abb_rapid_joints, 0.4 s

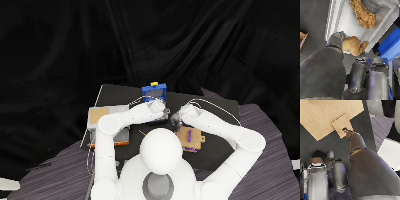R joints 101 -48 -20 103 -72 40 -16, 390 -141 170, -41 -9 -91, -87 -26 42, 55, tips -47 -66 205, -45 -133 203, -23 -72 106, -6 -78 95, 15 -80 89. L joints 97 -11 -24 73 -79 25 -33, 541 -23 136, 4 17 -98, 97 -24 -1, 55, tips -50 67 200, -50 138 202, -18 76 104, 0 81 93, 21 83 87. Camera 10 32 1243, 48 1 -88, 2 -100 0
T_ROB_R: MoveAbsJ [100.8,-48.2,-19.6,102.8,-72.3,40.3,-15.7], vmax, fine, tool0;
T_ROB_R: g_MoveTo 55.1;
T_ROB_R: Set_thumb [-47.3,-65.9,205.3];
T_ROB_R: Set_index [-45.4,-133.5,202.9];
T_ROB_R: Set_middle [-23.3,-71.9,106.0];
T_ROB_R: Set_ring [-5.5,-77.5,94.7];
T_ROB_R: Set_little [15.2,-79.8,88.6];
T_ROB_L: MoveAbsJ [96.7,-10.6,-23.6,72.5,-79.4,24.6,-32.7], vmax, fine, tool0;
T_ROB_L: g_MoveTo 54.6;
T_ROB_L: Set_thumb [-50.3,67.4,200.4];
T_ROB_L: Set_index [-49.7,137.7,201.5];
T_ROB_L: Set_middle [-18.2,76.0,103.9];
T_ROB_L: Set_ring [-0.2,81.3,92.9];
T_ROB_L: Set_little [20.6,83.0,86.7];

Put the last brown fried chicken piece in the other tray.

T_ROB_R: g_MoveTo 57.2;
T_ROB_R: Set_thumb [-47.3,-66.1,205.3];
T_ROB_R: Set_index [-45.1,-132.8,202.9];
T_ROB_L: MoveAbsJ [94.4,-10.0,-25.6,70.5,-82.6,21.8,-29.1], vmax, fine, tool0;
T_ROB_L: g_MoveTo 11.2;
T_ROB_L: Set_index [-49.6,137.4,201.5];
T_ROB_L: Set_little [20.6,82.9,86.8];
